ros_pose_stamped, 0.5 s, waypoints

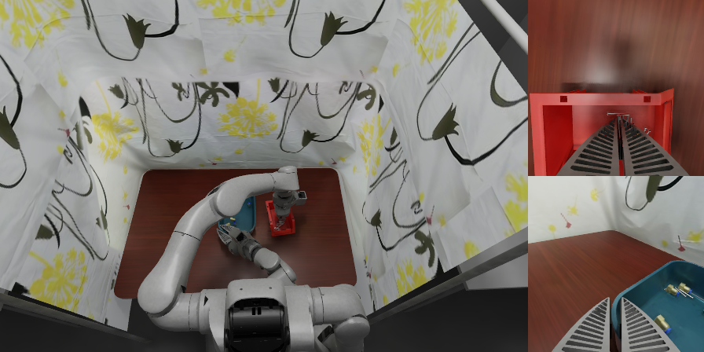R 402 145 62, 63 62 -46, 73 -68 9, 12. L 458 -123 24, 0 0 -100, -99 -14 0, 2. Camera -135 -3 1289, 55 -4 -83, -5 -100 1
right_pose: {position: {x: 0.4025, y: 0.1450, z: 0.0623}, orientation: {x: -0.774, y: -0.362, z: -0.490, w: 0.173}}
right_gripper: {position: 0.0123}
left_pose: {position: {x: 0.4578, y: -0.1227, z: 0.0241}, orientation: {x: 0.755, y: -0.656, z: -0.001, w: 0.002}}
left_gripper: {position: 0.0019}

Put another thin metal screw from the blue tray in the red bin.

right_pose: {position: {x: 0.4024, y: 0.1451, z: 0.0623}, orientation: {x: -0.774, y: -0.363, z: -0.490, w: 0.173}}
right_gripper: {position: 0.0084}
left_pose: {position: {x: 0.4609, y: -0.1224, z: 0.0230}, orientation: {x: 0.754, y: -0.657, z: 0.000, w: 0.000}}
left_gripper: {position: 0.0000}
